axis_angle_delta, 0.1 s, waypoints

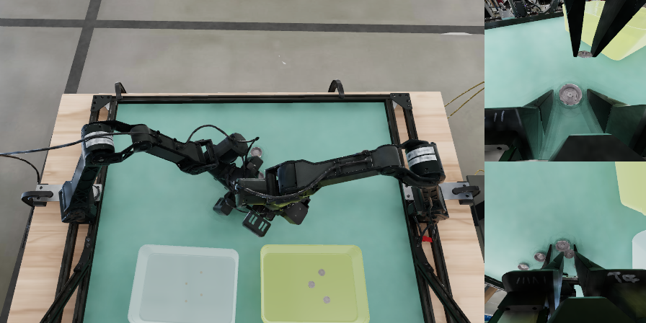R 7 -35 72, 15 18 -97, -84 55 -3, 16. L 35 -15 11, -44 -69 -58, -85 53 2, 53. Camera -300 12 1017, 41 1 -91, 0 -100 -1

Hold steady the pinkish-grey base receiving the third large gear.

right position: 2.0 0.3 -1.3; rotation: 0.35 -0.63 0.69 1.0; gripper: 1.1
left position: 0.0 0.0 0.0; rotation: -0.71 0.70 -0.03 0.3; gripper: 5.4
